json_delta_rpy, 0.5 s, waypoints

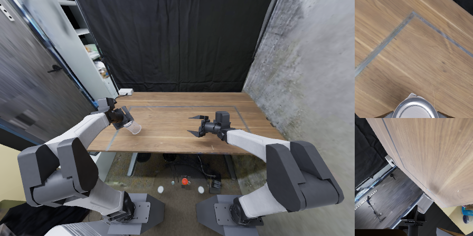R 389 -48 177, 52 76 -40, -70 10 -71, 74. L 427 352 141, 68 13 -72, 48 -83 30, 65. Camera 4 15 642, 69 2 -73, 2 -100 -1

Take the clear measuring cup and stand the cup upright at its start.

{"right": {"position": {"x": -0.2, "y": 0.0, "z": -0.2}}, "left": {"position": {"x": -3.1, "y": -133.2, "z": 37.7}, "rotation": {"roll": -32.5, "pitch": -17.6, "yaw": -11.5}, "grip": 0.74}}
